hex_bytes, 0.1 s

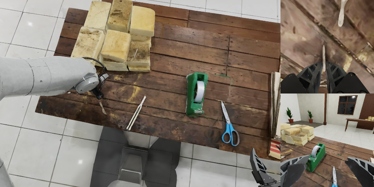R 389 509 -64, -21 26 94, 97 -3 23, 79. L -209 749 204, -6 99 11, -85 0 -53, 5. Camera 763, 0 98 22, 100 0 0

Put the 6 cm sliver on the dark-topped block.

8008008008008008000008008047BE800800800FAB
